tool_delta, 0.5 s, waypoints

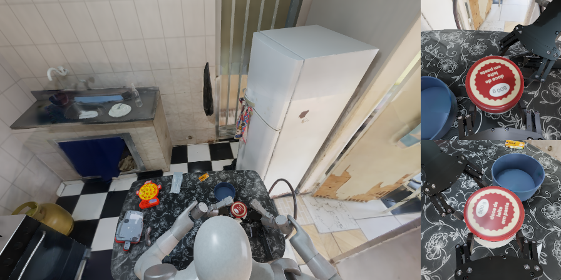R 201 1130 451, -63 62 47, 59 -1 81, 70. L 111 1129 465, 75 62 23, 30 0 -95, 70. Camera 1257, -1 71 70, 100 2 0

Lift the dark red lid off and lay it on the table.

R518495490501501500501 L518505490499501501500
